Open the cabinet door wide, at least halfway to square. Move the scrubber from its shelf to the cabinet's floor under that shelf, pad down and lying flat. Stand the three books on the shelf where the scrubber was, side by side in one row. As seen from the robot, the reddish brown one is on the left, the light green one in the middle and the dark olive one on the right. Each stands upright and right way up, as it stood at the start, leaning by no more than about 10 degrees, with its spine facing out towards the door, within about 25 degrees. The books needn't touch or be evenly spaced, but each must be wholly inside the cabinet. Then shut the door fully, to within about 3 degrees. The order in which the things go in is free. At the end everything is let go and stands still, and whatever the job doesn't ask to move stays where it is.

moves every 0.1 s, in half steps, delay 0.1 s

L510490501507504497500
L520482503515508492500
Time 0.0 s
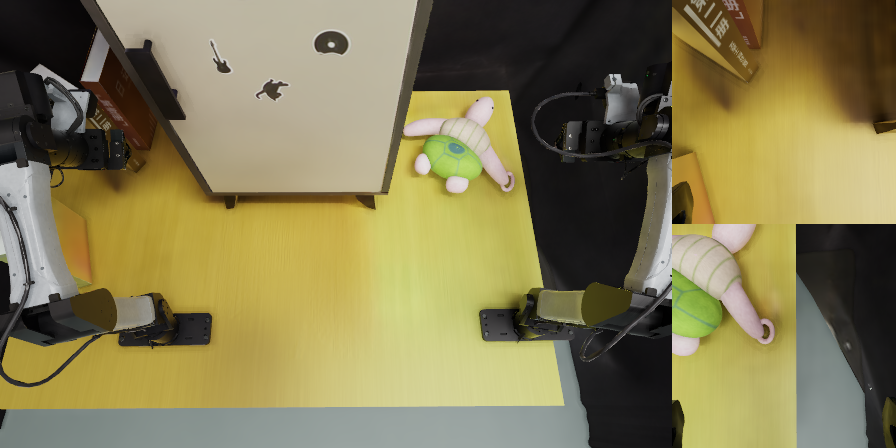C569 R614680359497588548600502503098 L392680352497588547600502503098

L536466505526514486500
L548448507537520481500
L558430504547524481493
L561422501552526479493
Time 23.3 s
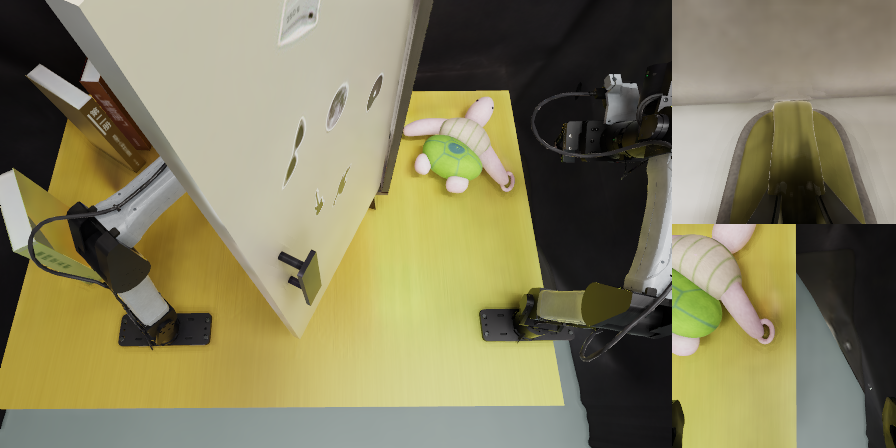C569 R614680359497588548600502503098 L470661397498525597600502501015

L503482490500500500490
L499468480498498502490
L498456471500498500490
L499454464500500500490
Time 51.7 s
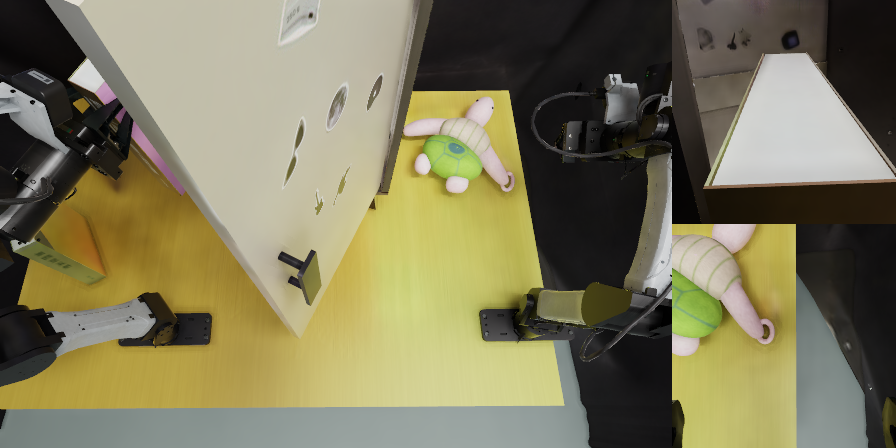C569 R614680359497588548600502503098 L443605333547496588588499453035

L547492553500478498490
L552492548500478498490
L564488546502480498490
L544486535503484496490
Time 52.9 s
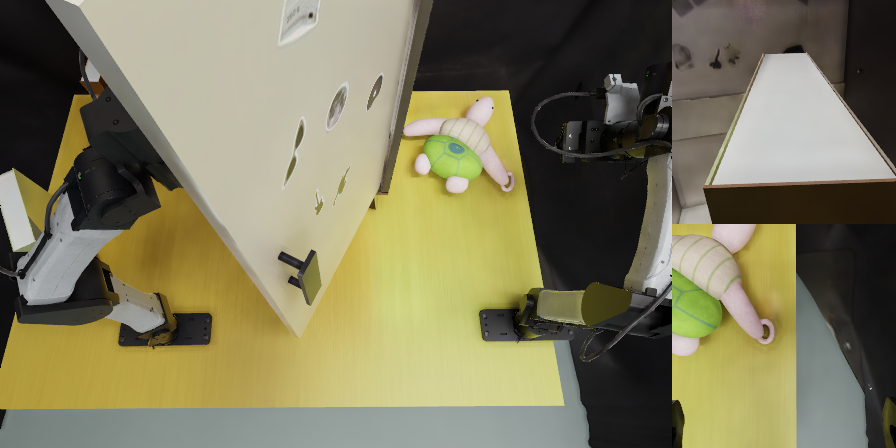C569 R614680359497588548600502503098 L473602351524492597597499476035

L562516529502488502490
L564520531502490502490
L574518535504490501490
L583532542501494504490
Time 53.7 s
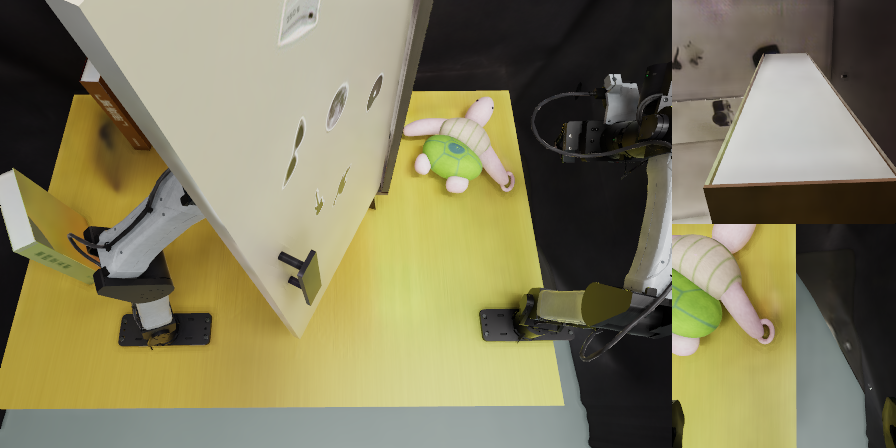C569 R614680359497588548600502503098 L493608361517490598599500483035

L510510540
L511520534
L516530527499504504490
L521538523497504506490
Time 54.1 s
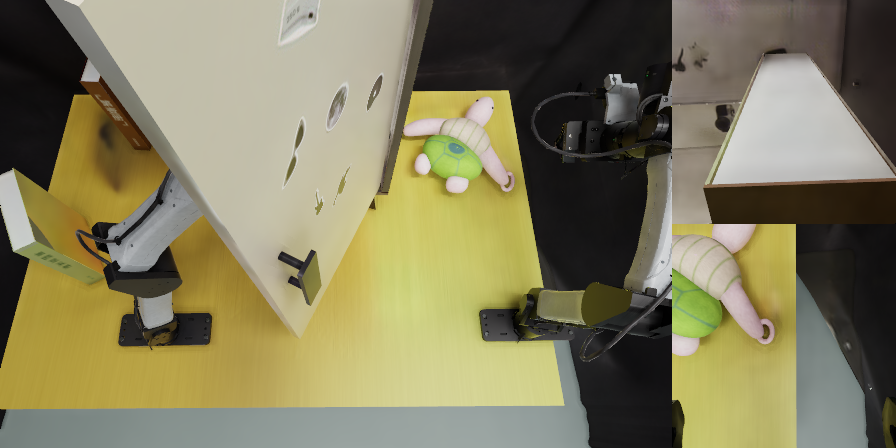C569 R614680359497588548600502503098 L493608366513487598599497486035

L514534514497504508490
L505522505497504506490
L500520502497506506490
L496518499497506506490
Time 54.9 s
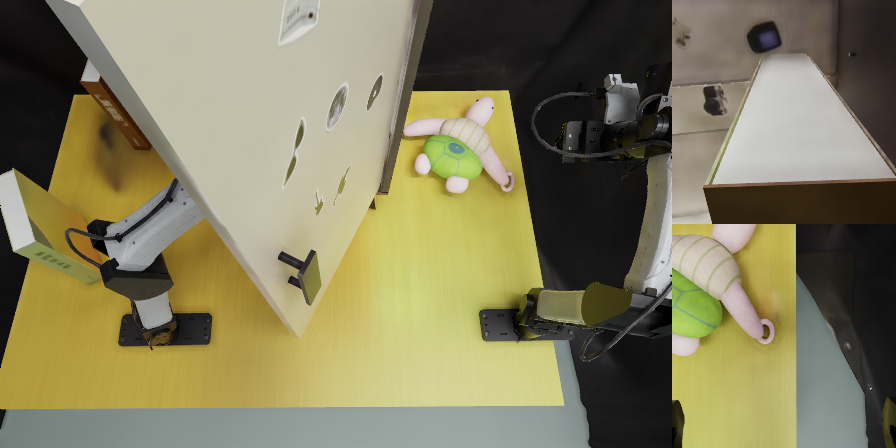C569 R614680359497588548600502503098 L495614368514490598599501486035

L498508502
L498508502
L498508502
L498506502
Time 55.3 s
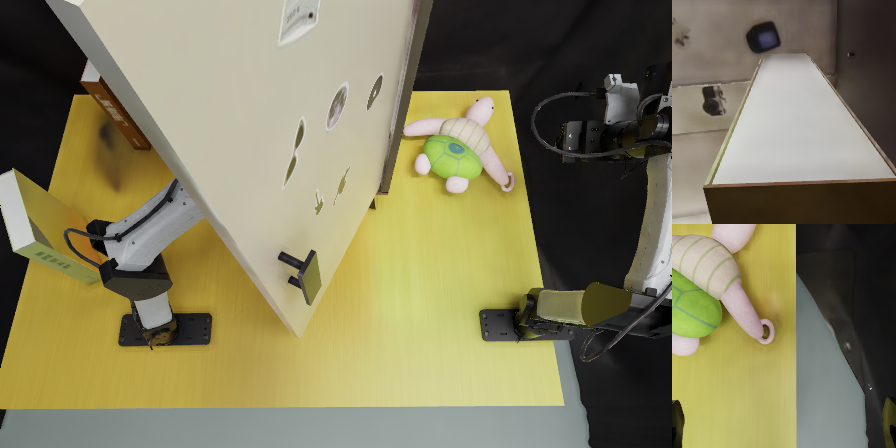C569 R614680359497588548600502503098 L495615368515490598599502485035

L500506502
L502506500
L504508501
L502508500
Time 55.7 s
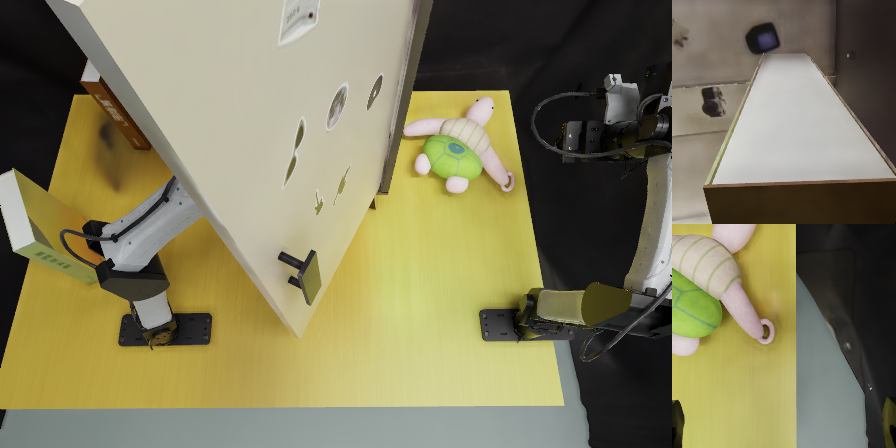C569 R614680359497588548600502503098 L494615368516490598599502484035

L502506500
L502506500
L502506500
L502506500
L502506500
L502506500
L502506500
L502506500
L502506500
L502506502
L502504502
L502504502
L504504503
L502504502
L502510502
L502516502
L504516503500498502525
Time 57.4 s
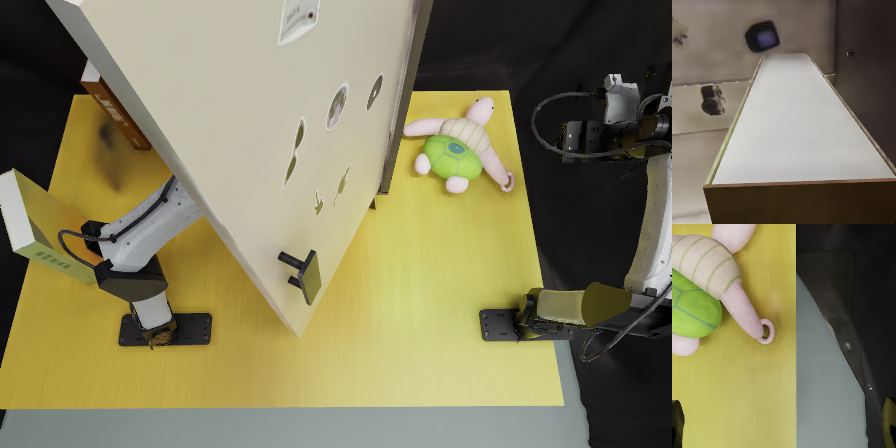C569 R614680359497588548600502503098 L494615368517490598599501483035

L506516503500498502525
L507516505497498504522
L504508503
hold
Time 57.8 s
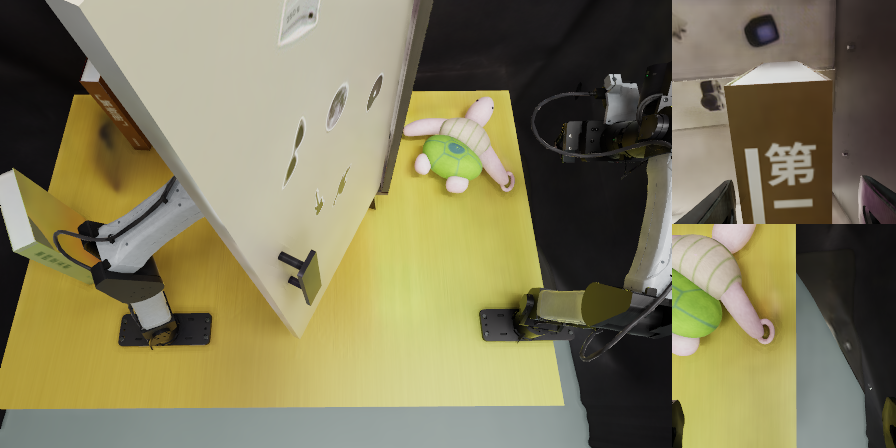C569 R614680359497588548600502503098 L494617368516491598599502484058

hold
L493500481500496500500
L486498458500494498500
L479500432500494498500
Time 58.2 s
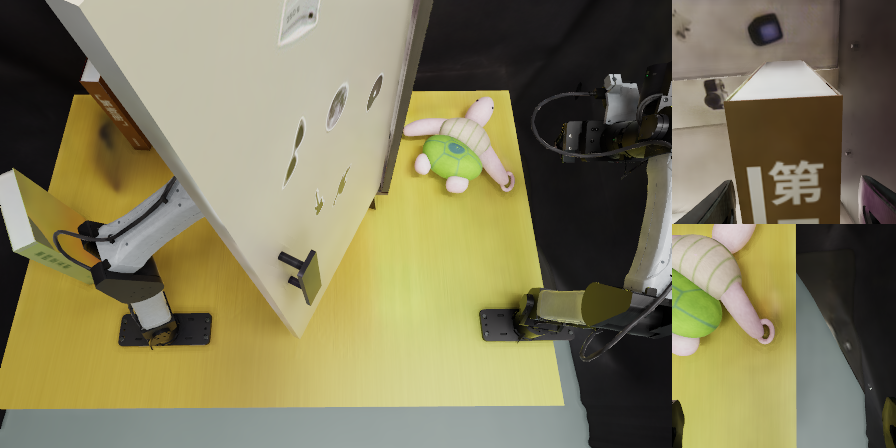C569 R614680359497588548600502503098 L494618366515492599599503485058

L472494415503494496500
L451492416501496496500
L436496424499498496500
L432502438496500499500
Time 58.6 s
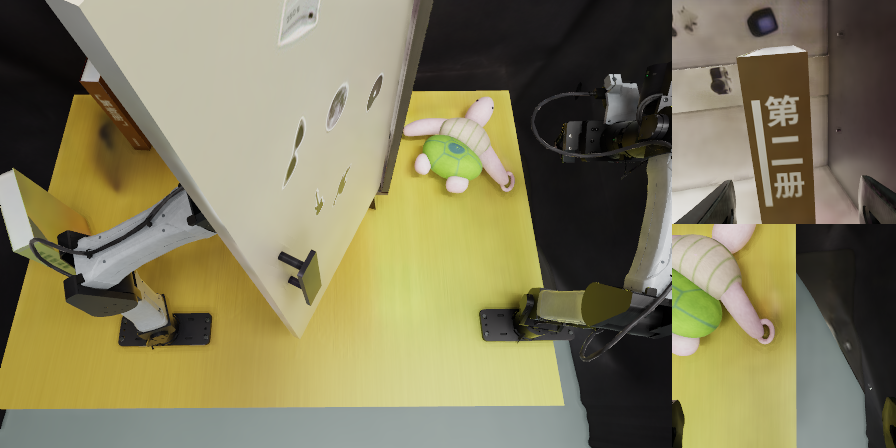C569 R614680359497588548600502503098 L490619352516493598599504484058

L426508451
L423514463496502501500
L421524470493502505500
L448520480493504503500
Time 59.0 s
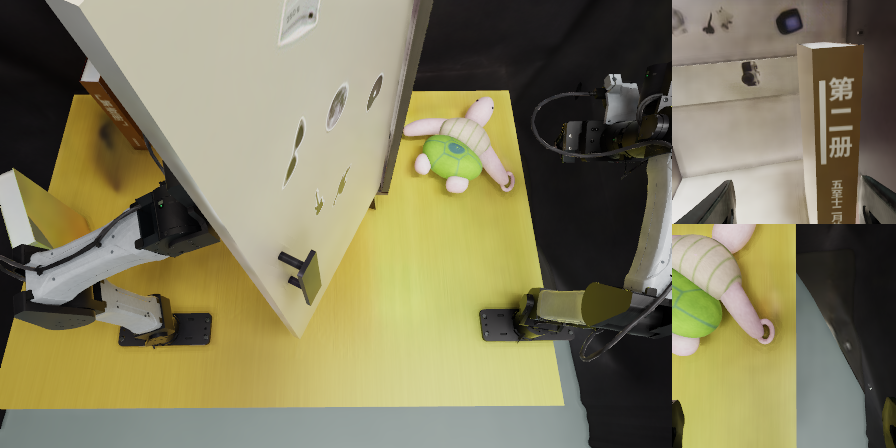C569 R614680359497588548600502503098 L476619345516494599599504484058

L448520484493504503500
L447528488493504505500
L435536489491506509500
L451526493493506505500
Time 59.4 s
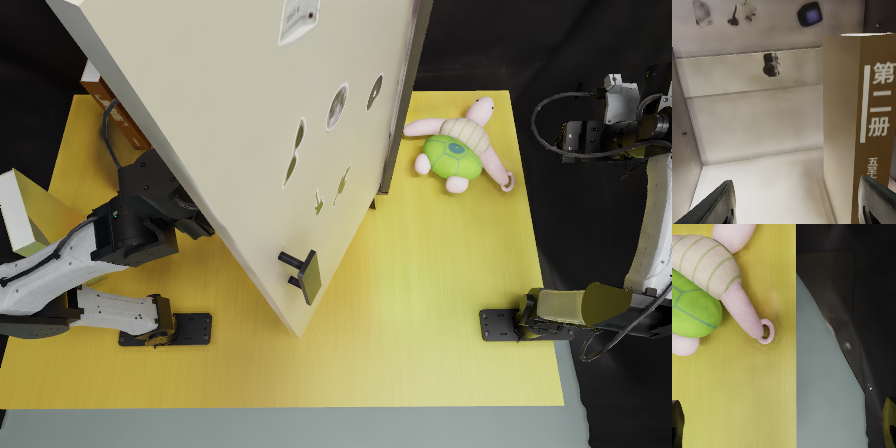C569 R614680359497588548600502503098 L465621342517497598598504483058

L446524494493504503500
L446532496493506503500
L438542497491506507500
L456532498493506505500
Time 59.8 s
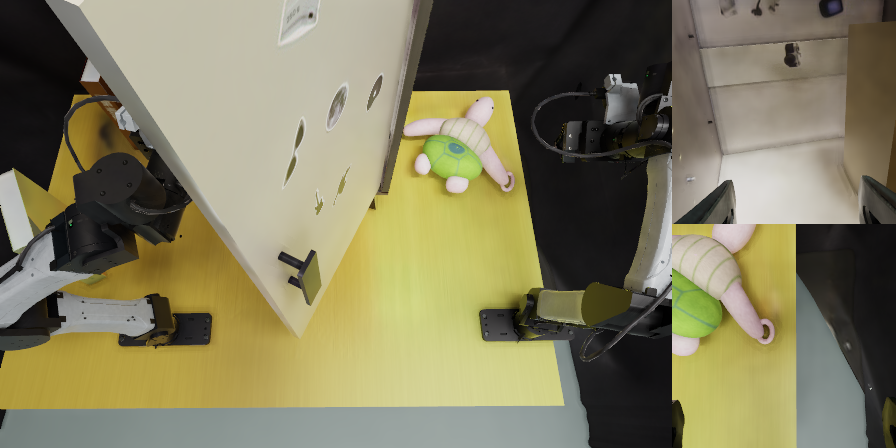C569 R614680359497588548600502503098 L453623341517499599599503483058

L454528495492508503500
L454536499490508503500
L441548502487508504500
L462540499489508505500
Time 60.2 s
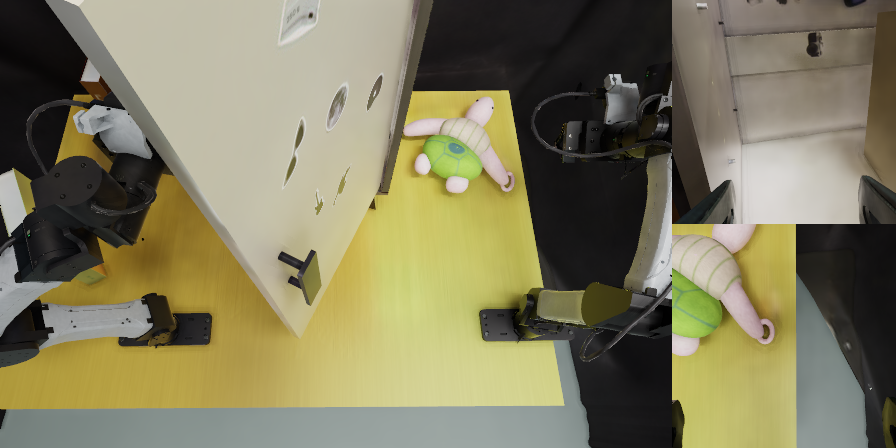C569 R614680359497588548600502503098 L441625341516501599599502484058

L462538497490508503500
L458540496490508501500
L445554502486504502500
L466542499488506500500
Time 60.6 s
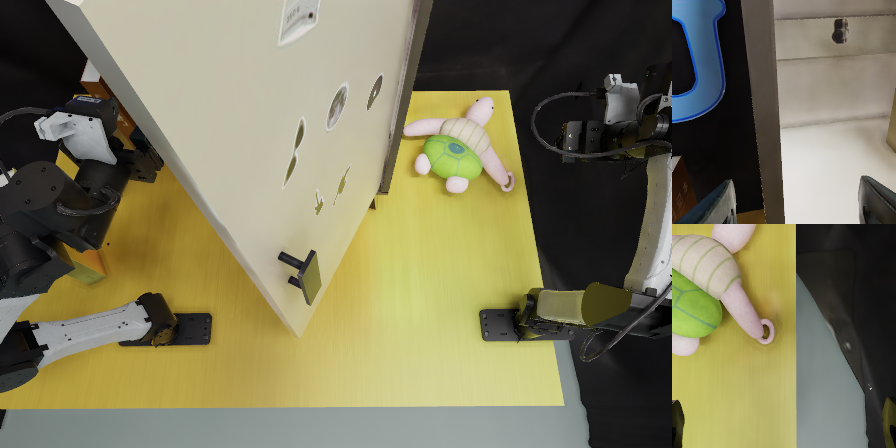C569 R614680359497588548600502503098 L428629340514504599599501486058

L468536495488506498500
L468542495486504498500
L448548497486496500500
L445548490486494498505
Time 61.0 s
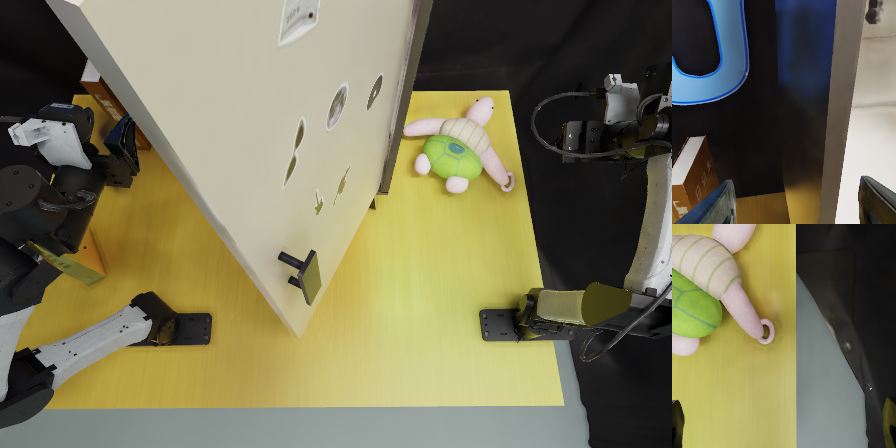C569 R614680359497588548600502503098 L417634339507508599600499493058

L449550487484494498505
L467544489484500496500
L469550488484498496506
L468554483482496495506
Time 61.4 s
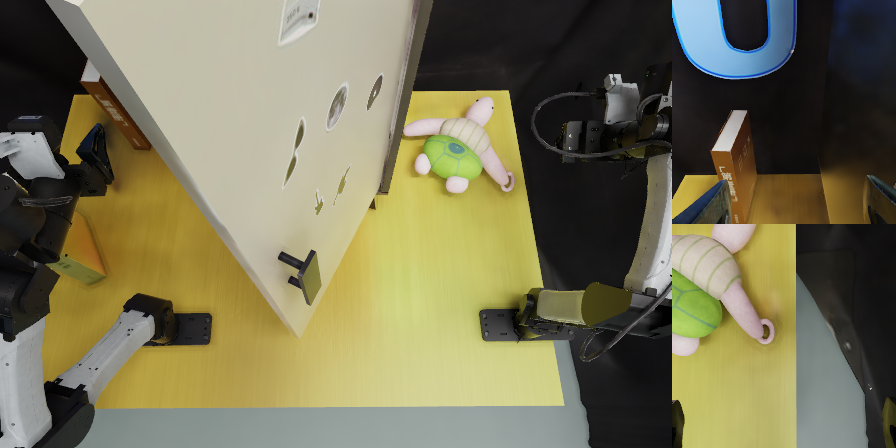C569 R614680359497588548600502503098 L405639337495514599600497505065

L474550484484496498500
L472550482484494498507
L473554480484492498507
L468552481484490498500
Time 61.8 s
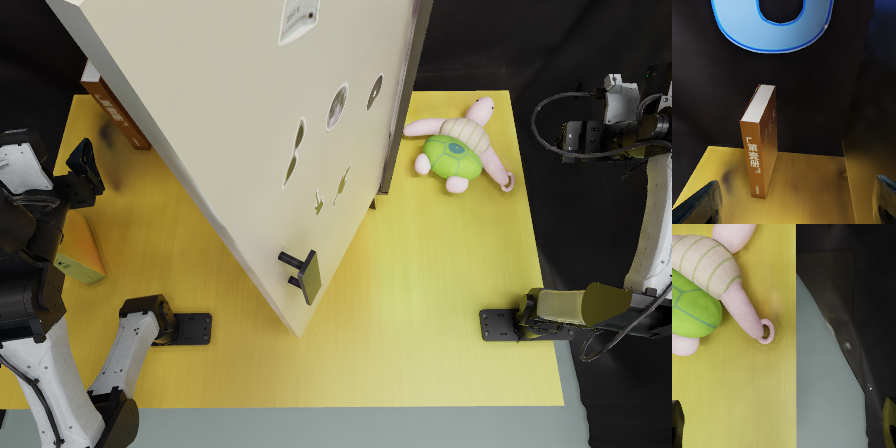C569 R614680359497588548600502503098 L396646333482522596598496519074

L469554477484488498507
L469556477484486500507
L475552480484490500500
L473554478484488500508
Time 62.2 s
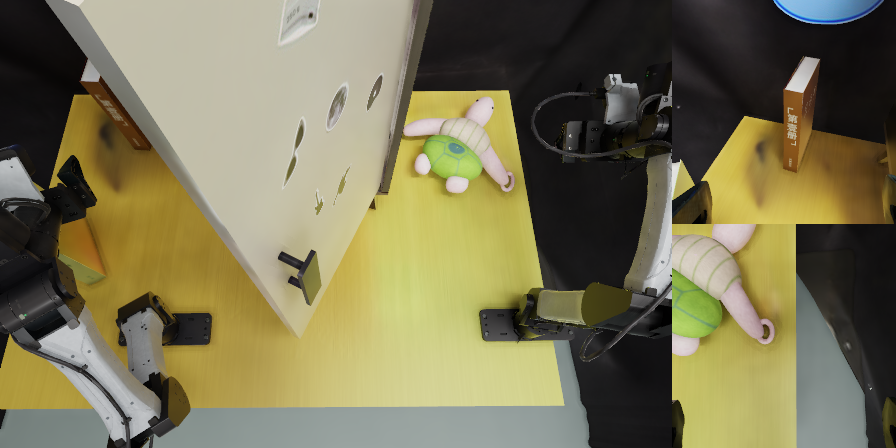C569 R614680359497588548600502503098 L388654328469530590594496534080

L468556473484484498508
L471556476484488498500
L472556472484488498508
L470558469486488498508
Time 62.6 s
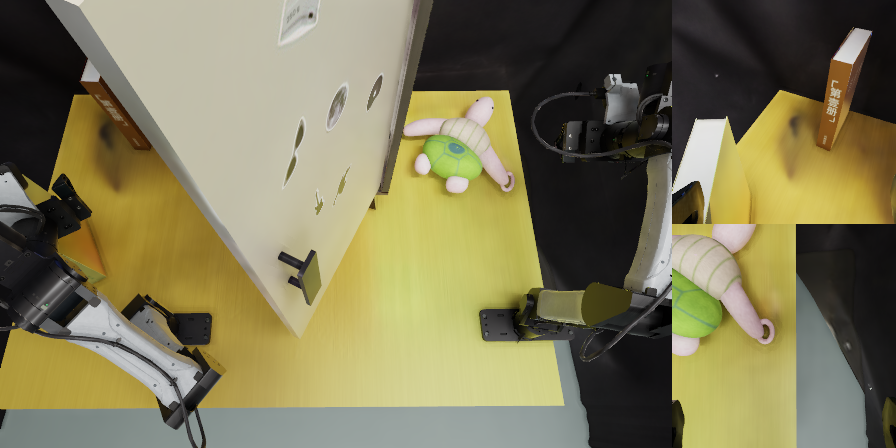C569 R614680359497588548600502503098 L380662322455537581587498549091

L475554474488490498500
L476552472490490499500
L478544473492492499500
L470540467492486499500
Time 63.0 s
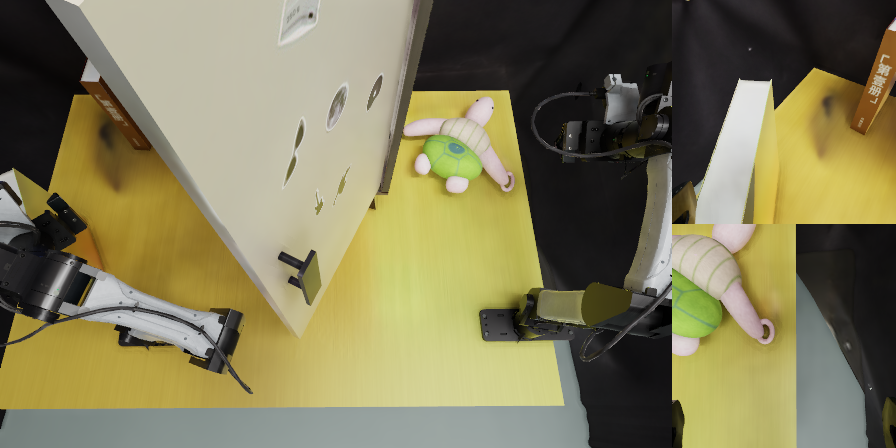C569 R614680359497588548600502503098 L373670315443544570578500563095

L478534473494492499500
L486530482498498498500
L486526484500496498500
L489522490501500496500
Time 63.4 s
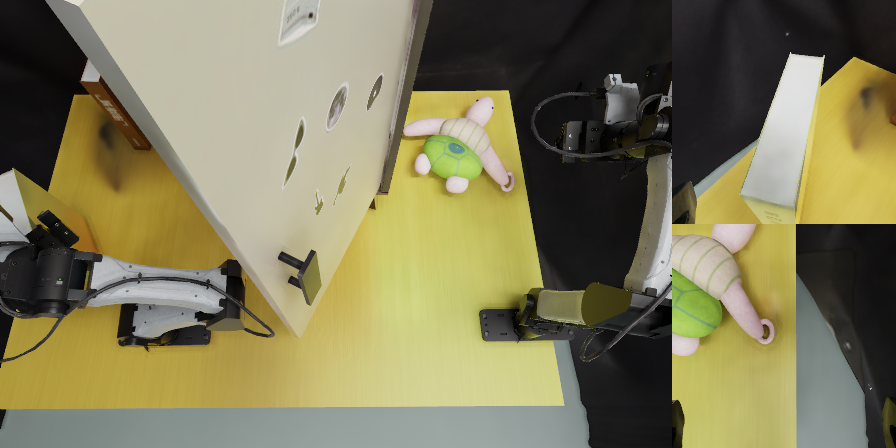C569 R614680359497588548600502503098 L368675308435546561569502572095

L490518497501502496500
L494512499
L492512499503502496500
L491512495505500495500
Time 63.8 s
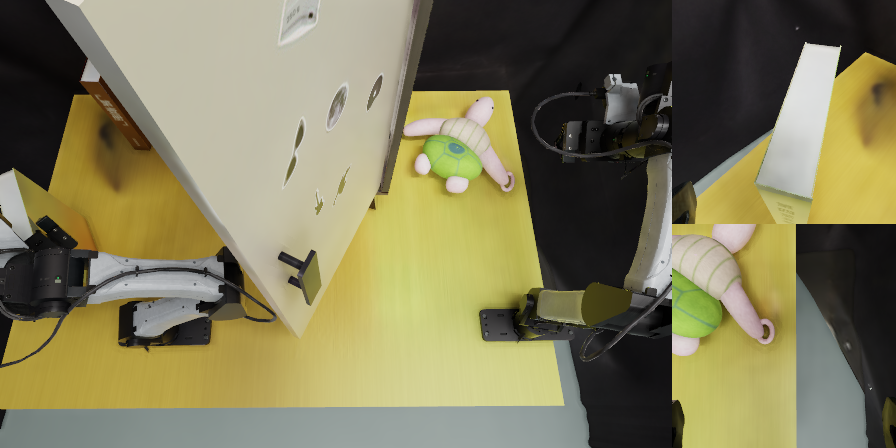C569 R614680359497588548600502503098 L367676307435547560568503573095

L489512492505496495500
L489514492505496493500
L490514497505498493500
L492510499505500495500
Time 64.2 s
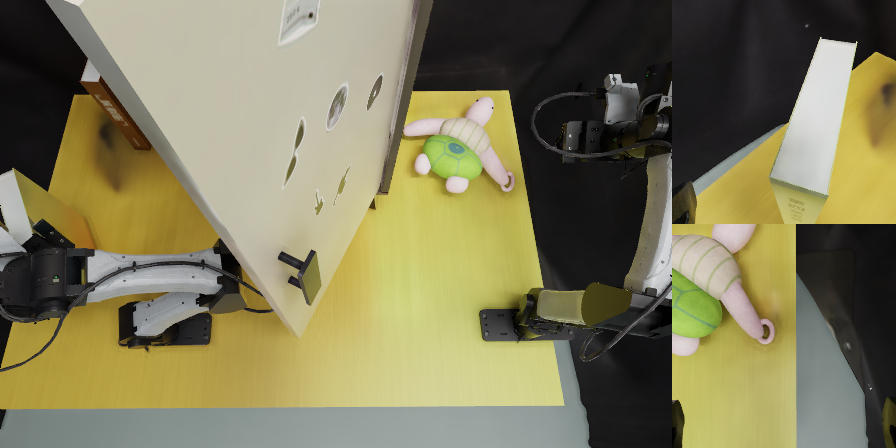C569 R614680359497588548600502503098 L366677305432547557565502576095

L494508501505502495500
L495508503505502497500
L495506503505504497500
L497506504505504497500
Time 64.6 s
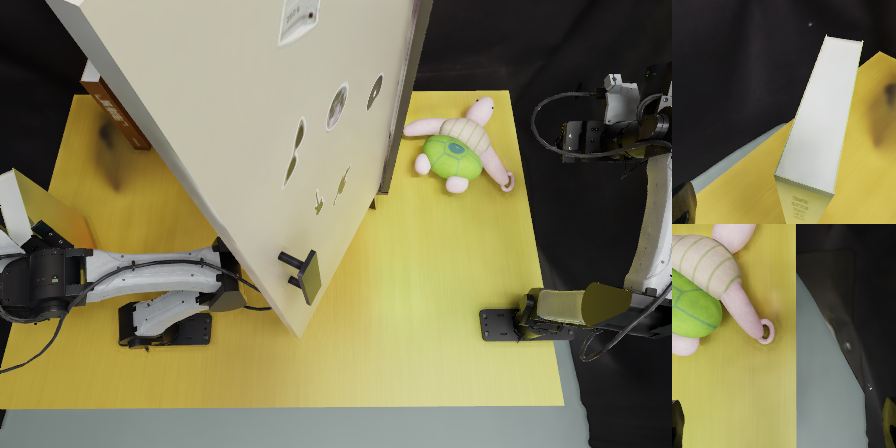C569 R614680359497588548600502503098 L365678305432548556565501576095

L497504506505504497500
L499504506505504497500
L499504504
hold
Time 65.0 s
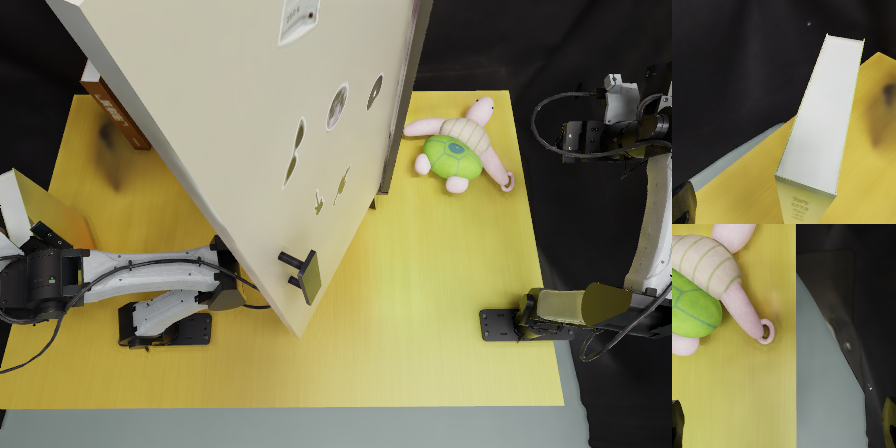C569 R614680359497588548600502503098 L365678305433547558565499576095

hold
hold
hold
hold
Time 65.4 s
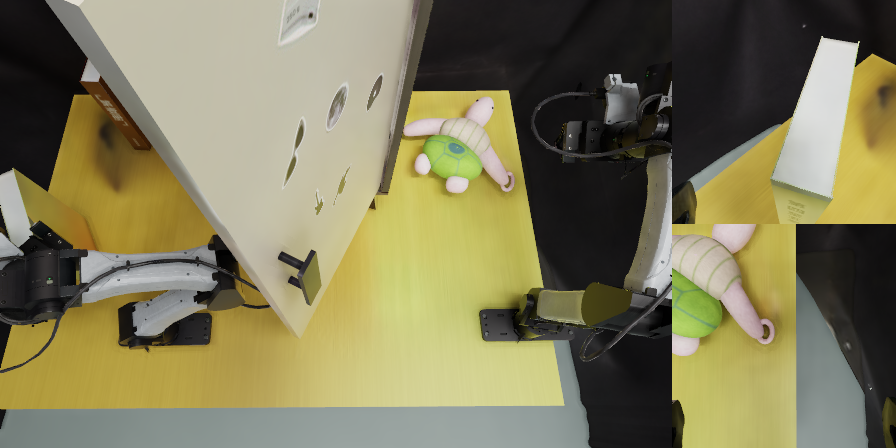C569 R614680359497588548600502503098 L365678305434547559566499575095

L495496505503502507500
L490492511508506511500
L485480520517512523500
L482462526521516533500
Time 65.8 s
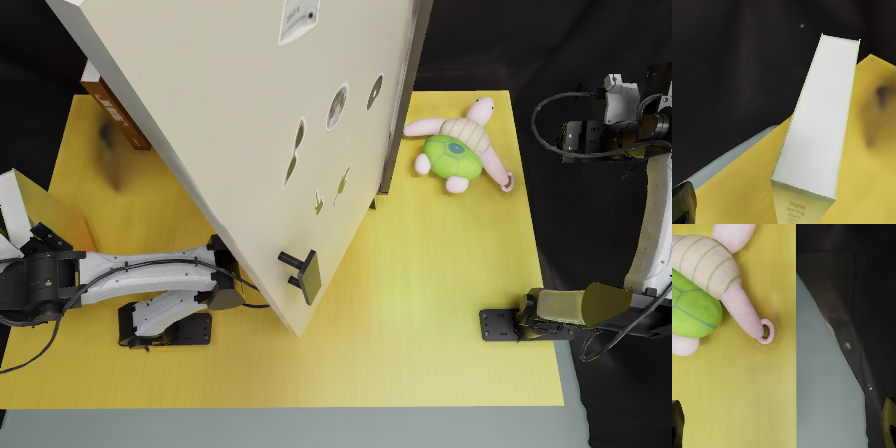C569 R614680359497588548600502503098 L364680306435545562568497573095

L484458530527520538500
L484460530530522543500
L490468527532526541500
L496472526532530543500
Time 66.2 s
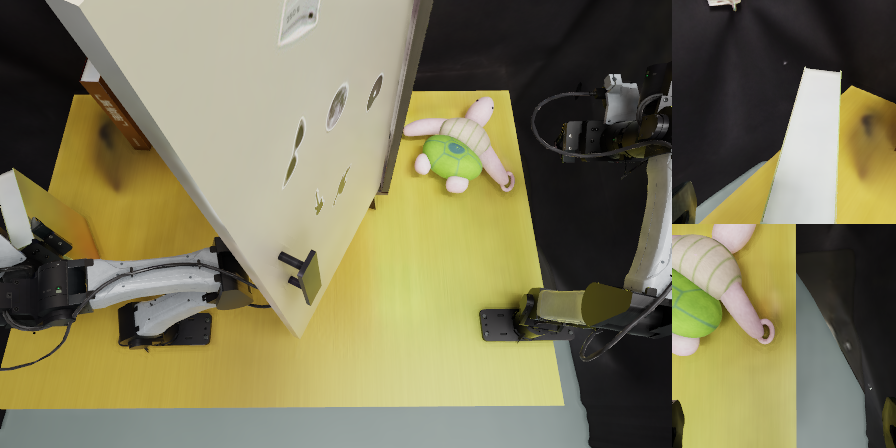C569 R614680359497588548600502503098 L361680310437526573575496566095

L501480518527530540500
L508490515523530540500
L505504511515524535488
L503516508510520530488
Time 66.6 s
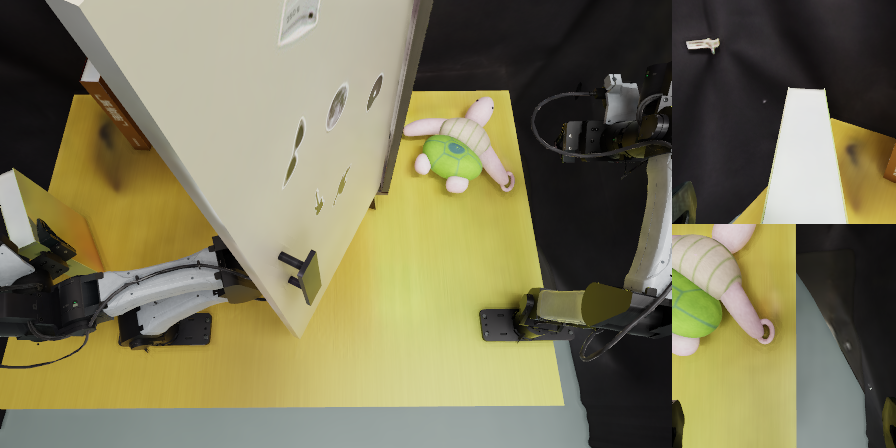C569 R614680359497588548600502503098 L360686312444506583583496556090

L495524509504510525486
L486528510501502520493
L484524514499500518492
L481520518500496514500
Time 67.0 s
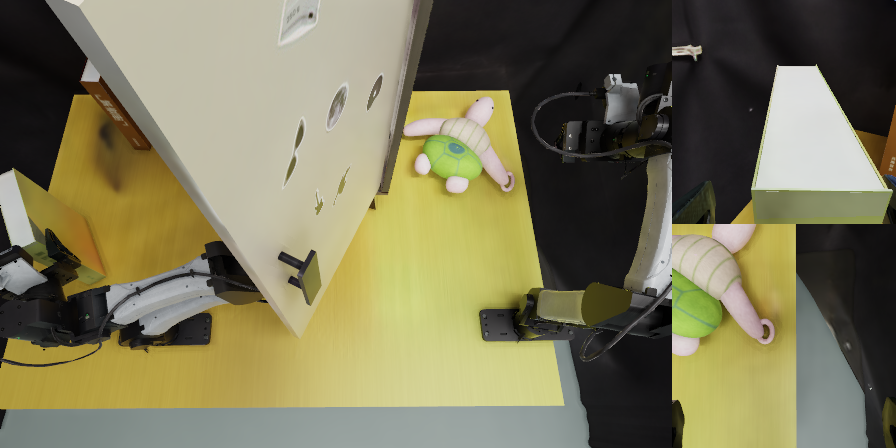C569 R614680359497588548600502503098 L360695314450501587587498550075

L486518516501498508500
L491516517502500502500
L491502507502496502483
L492490499502494502483
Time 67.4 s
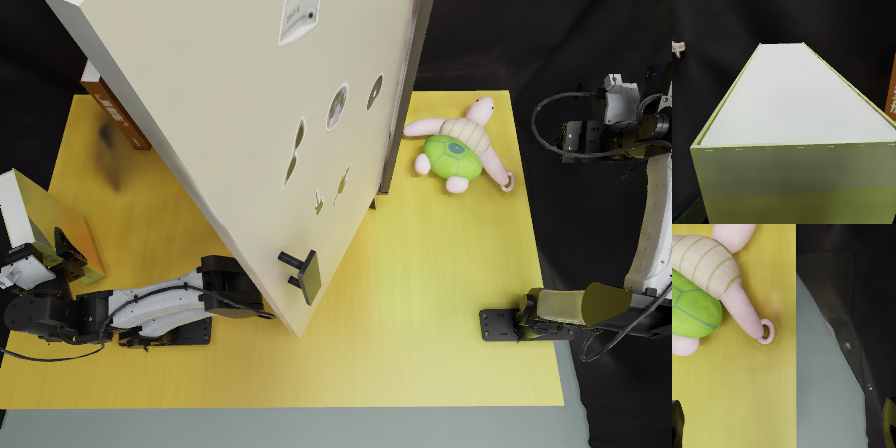C569 R614680359497588548600502503098 L360700317454501589589498546065

L491486495499492504460
L493486495499494504460
L492486497499494504460
L494486497502494502463
